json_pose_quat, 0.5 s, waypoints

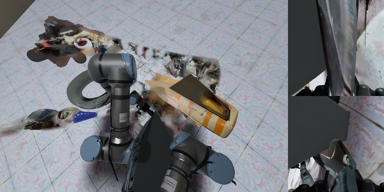R -304 59 84, 86 -28 -42, -48 -20 -85, 46. L 254 -15 67, -57 -73 -38, 24 30 -92, 40. Camera 84 5 1017, 37 11 -92, 12 -99 -7
{"right": {"position": [-0.304, 0.059, 0.084], "rotation": [0.237, -0.604, 0.588, -0.483], "gripper": 0.046}, "left": {"position": [0.254, -0.015, 0.067], "rotation": [0.181, -0.273, -0.784, 0.526], "gripper": 0.040}}

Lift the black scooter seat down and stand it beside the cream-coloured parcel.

{"right": {"position": [-0.302, 0.060, 0.078], "rotation": [0.237, -0.603, 0.587, -0.485], "gripper": 0.011}, "left": {"position": [0.253, -0.014, 0.060], "rotation": [0.181, -0.272, -0.785, 0.527], "gripper": 0.000}}
